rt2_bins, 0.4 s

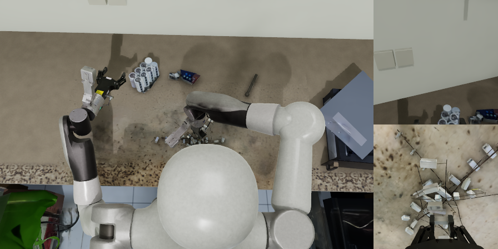R 389 -8 81, -3 -3 -100, 76 65 -4, 23. L 565 325 273, 92 -27 -27, -29 -96 -1, 69. Camera -10 37 1220, 36 0 -93, 2 -100 1

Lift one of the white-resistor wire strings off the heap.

0 128 125 128 128 128 128 255 128 128 128 128 128 128 0
